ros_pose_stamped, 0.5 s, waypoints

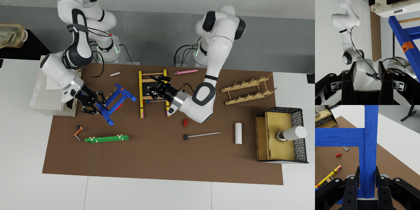R 631 -234 431, 44 62 -65, 75 -65 -10, 29. L 473 -16 460, -56 -82 -15, 82 -57 6, 46. Camera 875 42 1449, -27 -1 -96, -4 100 0
right_pose: {position: {x: 0.6307, y: -0.2344, z: 0.4311}, orientation: {x: -0.835, y: -0.358, z: -0.357, w: 0.215}}
right_gripper: {position: 0.0292}
left_pose: {position: {x: 0.4728, y: -0.0163, z: 0.4597}, orientation: {x: 0.681, y: 0.332, z: -0.567, w: 0.323}}
left_gripper: {position: 0.0461}

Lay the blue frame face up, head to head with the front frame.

right_pose: {position: {x: 0.5396, y: -0.2211, z: 0.4543}, orientation: {x: -0.729, y: -0.372, z: -0.505, w: 0.274}}
right_gripper: {position: 0.0000}
left_pose: {position: {x: 0.4739, y: -0.0259, z: 0.4617}, orientation: {x: 0.665, y: 0.339, z: -0.582, w: 0.322}}
left_gripper: {position: 0.0453}
